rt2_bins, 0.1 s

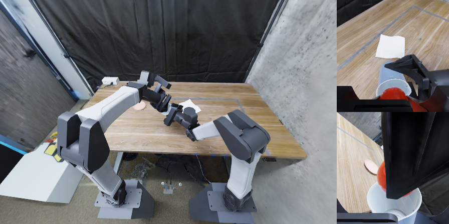R 449 27 115, 70 71 -7, 50 -42 76, 66. L 404 70 172, 47 -56 -68, -76 -64 0, 50. Camera -57 23 636, 68 2 -73, 3 -100 0

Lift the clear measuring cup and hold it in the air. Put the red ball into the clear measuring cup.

0 128 128 128 128 128 128 64 128 128 128 128 128 128 116
